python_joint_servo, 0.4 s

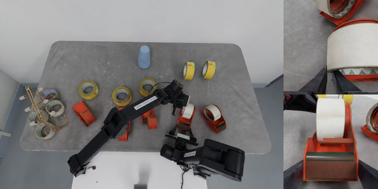R joints 67 89 5 15 75 69, 208 -240 28, 92 -30 -27, -30 -95 2, 69. L joints -53 148 132 -30 21 56, 345 -256 62, 8 -73 -68, -88 27 -40, 6. Camera 0 1 907, 42 -1 -91, 1 -100 1
right.servo_j([1.165, 1.562, 0.082, 0.262, 1.307, 1.205])
right.gripper.move(0.069)
left.servo_j([-0.929, 2.592, 2.303, -0.521, 0.370, 0.976])
left.gripper.move(0.006)

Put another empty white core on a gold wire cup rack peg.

right.gripper.move(0.055)
left.servo_j([-0.933, 2.578, 2.346, -0.605, 0.375, 0.965])
left.gripper.move(0.000)
